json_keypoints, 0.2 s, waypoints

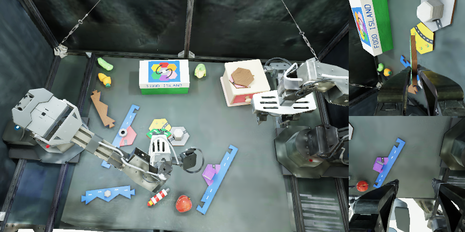R 3 -247 280, -1 -1 -100, 6 -100 1, 50. L -18 80 125, 74 5 -67, -67 -5 -74, 8. Camera -271 19 890, 41 1 -91, 5 -100 1
{"right": {"points": [4.6, -245.6, 400.0, 1.3, -211.6, 279.7, 5.2, -281.5, 280.3]}, "left": {"points": [-107.5, 74.0, 205.1, -27.7, 79.5, 114.7, -9.3, 81.0, 135.3]}}

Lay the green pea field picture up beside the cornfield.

{"right": {"points": [5.1, -245.3, 399.7, 1.9, -211.2, 279.4, 5.8, -281.7, 280.0]}, "left": {"points": [-116.2, 82.0, 182.0, -36.9, 87.2, 91.5, -23.1, 88.2, 105.9]}}
